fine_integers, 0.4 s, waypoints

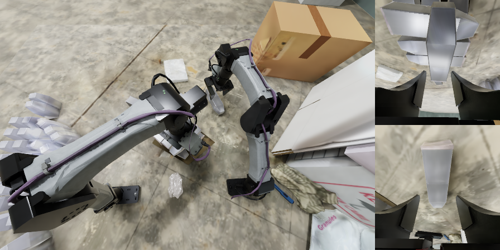R 485 -217 81, 17 5 -98, 31 -95 0, 80. L 255 37 174, 5 -3 -100, -73 68 -6, 54. Camera 96 -5 613, 37 -5 -93, -6 -100 3
48505,-21718,8140,-30645,-4946,-2775,8003,25462,3744,17415,-12429,28481,-708,5436

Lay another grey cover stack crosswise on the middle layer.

48961,-21645,5650,-30593,-4938,-3086,8060,25768,4308,22687,-16757,25841,-2416,5302
